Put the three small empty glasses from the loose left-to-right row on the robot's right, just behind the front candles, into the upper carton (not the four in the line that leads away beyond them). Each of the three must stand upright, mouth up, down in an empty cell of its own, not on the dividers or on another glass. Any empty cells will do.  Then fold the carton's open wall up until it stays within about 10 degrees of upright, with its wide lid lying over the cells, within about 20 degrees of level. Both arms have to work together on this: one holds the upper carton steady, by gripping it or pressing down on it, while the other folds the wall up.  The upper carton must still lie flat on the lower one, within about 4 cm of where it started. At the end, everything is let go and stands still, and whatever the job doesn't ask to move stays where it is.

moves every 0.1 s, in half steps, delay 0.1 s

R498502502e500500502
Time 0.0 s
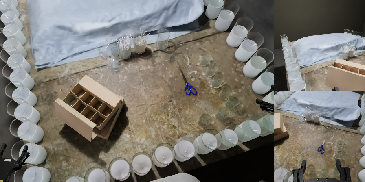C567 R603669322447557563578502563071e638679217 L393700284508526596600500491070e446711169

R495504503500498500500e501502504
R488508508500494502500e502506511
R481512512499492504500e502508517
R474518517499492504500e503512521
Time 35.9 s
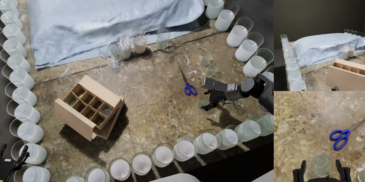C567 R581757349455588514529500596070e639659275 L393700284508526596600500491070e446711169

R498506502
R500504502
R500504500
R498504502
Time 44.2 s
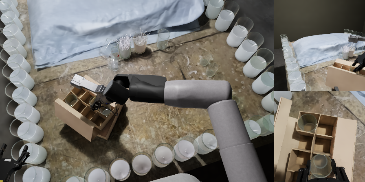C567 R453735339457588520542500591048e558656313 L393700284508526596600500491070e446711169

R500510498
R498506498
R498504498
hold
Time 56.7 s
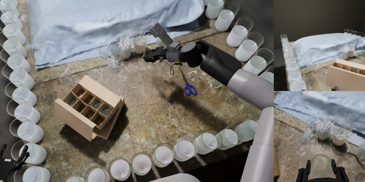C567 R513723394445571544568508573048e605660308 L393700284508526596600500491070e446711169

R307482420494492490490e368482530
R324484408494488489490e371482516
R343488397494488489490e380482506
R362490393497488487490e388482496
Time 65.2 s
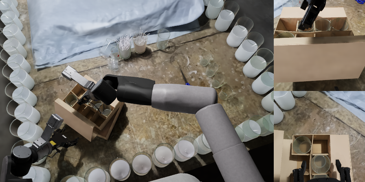C567 R442731346457585530557500582070e549661310 L426750306536578550582499443070e414698191

hold
R511502507500496500492 L502504502500500502460
R522502513500492500492 L503506505500500500460
R529504519500492498484 L505506505500500500460
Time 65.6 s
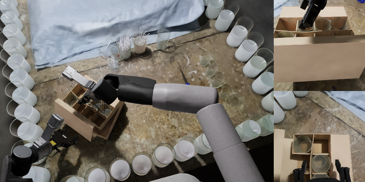C567 R443731347456585529555501583066e550660310 L426751306535579550582500443049e414699191

R529504519500492498484 L505506507500500500461
R527504516502492500484 L505506507500500500473
R527504516502492500484 L505506505500498500490
R516504510500494500484 L503504503
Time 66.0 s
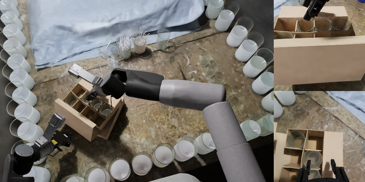C567 R448731350454585526550500586044e555659312 L427752307535579550582500443000e415699192

R516502512500496500484 L505504503
R518502510500494498484 L505506505
R522504513500494498484 L505506505
R518504512502494500485 L503504505
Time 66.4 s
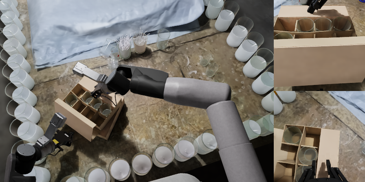C567 R452732351453585524546501589021e558658313 L427753308535579550582500443000e415700193

R514504509502498500488 L502502502
R511506507500498500491 L502504502
R509508504500496500494 L503504503
R510510508 L503504505
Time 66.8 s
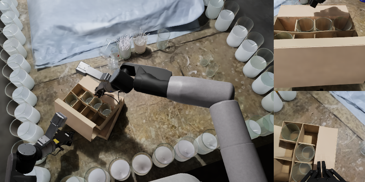C567 R454733353452585523544501590001e561658313 L428753308535579550582500443000e415701193

R510510508500498498500 L503504505
R507510504 L503504503
R507508506 L503502503
R503508503 L502502502
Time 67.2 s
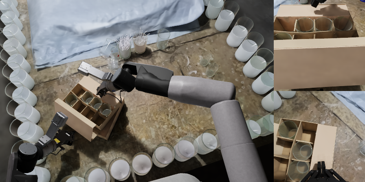C567 R456734354452585522543500591000e561658313 L428754309535579550582500443000e415701194

R503510503 L502502502
R502512502
R502512502 L502502502
R502510500
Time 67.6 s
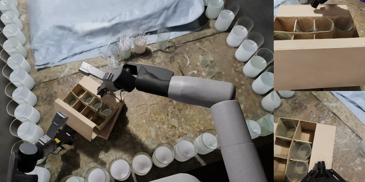C567 R456735354452585522543500590000e562658313 L428754309535579550582500443000e416701194

R500510498 L502502502
R500510498
R500512498e502514500 L502502502
R500510498e502514500
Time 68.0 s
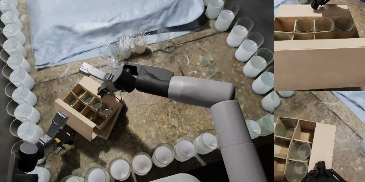C567 R456736354452585523543500590000e561659313 L428755309535579550582500443000e416701194

R500510498 L502502500
R502508502 L502502500
R502510502 L502504500
R500510500
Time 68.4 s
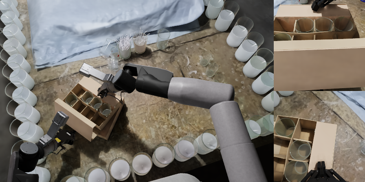C567 R456737354452585522543500590000e562661313 L429755309535579551582500443000e416702194

R500510500 L500502502
R502510498
R502510498
R502510498
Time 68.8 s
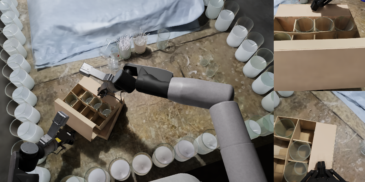C567 R456737354452585523543500590000e561661313 L429755310535579550582500443000e416702195

R502510498
R502510498
R502510498
R502508498
R503508497
R503510497
R502510498
R502508498
R503508497
R505510497
R504510499 L506488510
R502508498 L512476519
R503508497 L518464522
R505510497 L518462522
R505510497 L517464524
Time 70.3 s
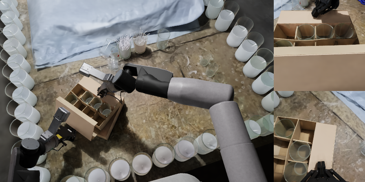C567 R456737354452585523543500590000e561661313 L430751313535579550583500444000e415702198

R503508497 L519466525
R503508497 L521474525
R504510499 L519480525
R504510499 L516486520
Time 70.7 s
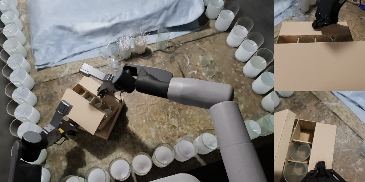C567 R456737354452584523543500590000e561661313 L434745318535579550582500443000e415702203

R503508497 L510492512
R505508497 L508496510
R505510497 L508498510
R505510497 L508496510
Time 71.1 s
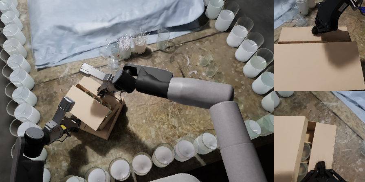C567 R456737354452584523543500590000e561661313 L436744320535579551582500443000e415703206

R503508497 L508498508
R503508497 L507498508
R504510499 L508498510
R505510497 L507498508
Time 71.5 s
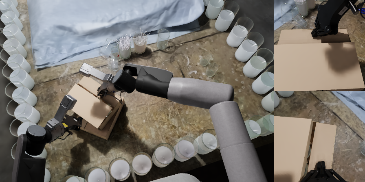C567 R456737354452584523543500590000e561661313 L437744322535579551582500443000e415704208

R503508497 L503498505
R503508497
R505510497
R505510497
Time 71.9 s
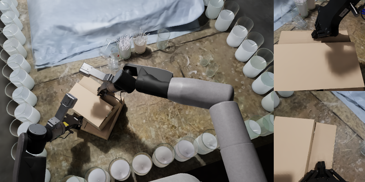C567 R456737354452584523543500590000e561661313 L438743323535579550582500443000e415704209

R503508497
R503508497
R504510499
R505510497
R503508497
R503508497
R505510497
R505510497
R503508497
R504496499 L497494493
R506486501 L494486489
R505474503 L489482485
R503468507 L487486485
R501468506 L487488485
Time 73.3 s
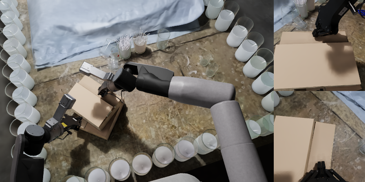C567 R457735355453585522543500590000e562660313 L437741321535579551582500443000e415703207

R501468504 L487486485
R501466504 L487484485
R501468506 L489486485
R499480504 L492494490
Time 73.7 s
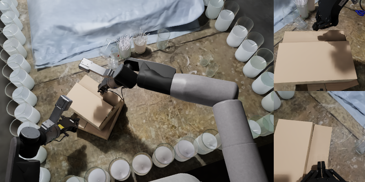C567 R457729355453585522543500590000e563657314 L435738319535579551582500443000e413701205

R498490502 L495500495
R500496500
R498496500
R498496500
R498496500
hold
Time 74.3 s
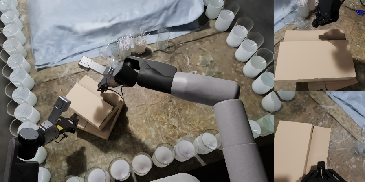C567 R457728356452585522543500590000e563656314 L434737318535579551582500443000e413700204

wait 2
R503488505500498500540 L498488498500500500540
R507478508500498500540 L495478493500500500540
R507480514502500500540 L493480494502500500540
R507480514502502500540 L493480494500500500540
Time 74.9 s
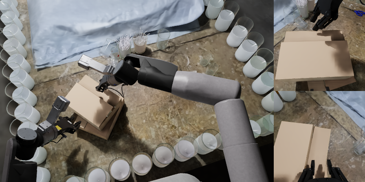C567 R458726356452585521542501591029e564655314 L434735317535579550582499443029e412699204

R508476512500502500529 L495478493500502500529
R506478510500500500515 L495478497502500500515
R505490507 L496488499e491484496
R503498507 Le492486498
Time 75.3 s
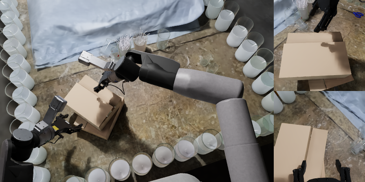C567 R459721357452585522542501591069e564653314 L433731316536578551582499443069e411697203

R503502505 L498504500
R502502502
hold
hold
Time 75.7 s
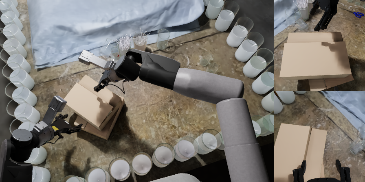C567 R459721358452585522542500591070e565652314 L433731316535579551582500443069e410696202

hold
hold
hold
hold
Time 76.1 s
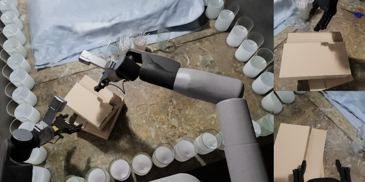C567 R459721358452585522542500591070e565652314 L433731316535579551582500443069e410696202

hold
hold
hold
hold
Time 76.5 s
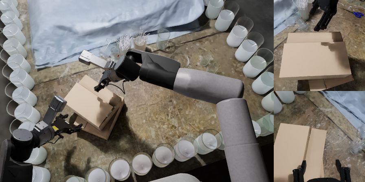C567 R459721358452585522542500591070e565652314 L433731316535579551582500443069e410696202

hold
hold
hold
hold
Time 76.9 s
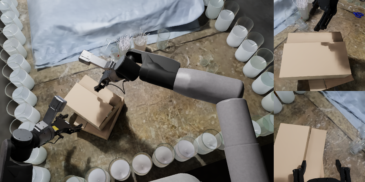C567 R459721358452585522542500591070e565652314 L433731316535579551582500443069e410696202

done
